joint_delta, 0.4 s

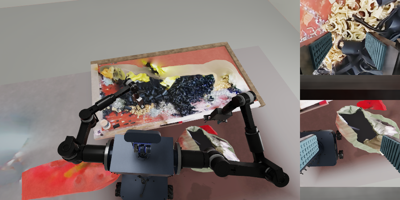R joints 33 -2 -113 103 118 27, 279 -464 367, 3 2 -100, -4 -100 -2, 84. L joints 7 90 -46 97 -80 -6, 505 82 103, 9 -4 -99, 65 76 3, 51. Camera -129 -31 1429, 47 1 -88, 5 -100 1

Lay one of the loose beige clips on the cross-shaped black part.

L522464422512482296502
